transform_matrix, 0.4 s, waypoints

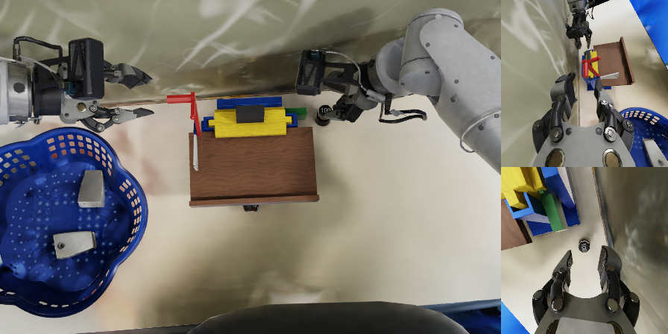R 552 -119 72, 9 42 -90, 98 -19 1, 49. L 482 179 250, 16 -90 -41, -96 -5 -27, 33. Camera 189 27 908, 28 0 -96, 0 -100 0
right matrix: 0.166 0.982 0.085 0.552 0.887 -0.186 0.422 -0.119 0.430 0.006 -0.903 0.072; gripper: 0.049
left matrix: -0.220 -0.963 0.158 0.482 -0.434 -0.049 -0.900 0.179 0.874 -0.267 -0.407 0.250; gripper: 0.033

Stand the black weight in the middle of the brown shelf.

right matrix: 0.168 0.982 0.081 0.550 0.889 -0.187 0.419 -0.112 0.426 0.002 -0.905 0.037; gripper: 0.050
left matrix: -0.219 -0.963 0.158 0.481 -0.432 -0.050 -0.901 0.179 0.875 -0.265 -0.405 0.250; gripper: 0.032
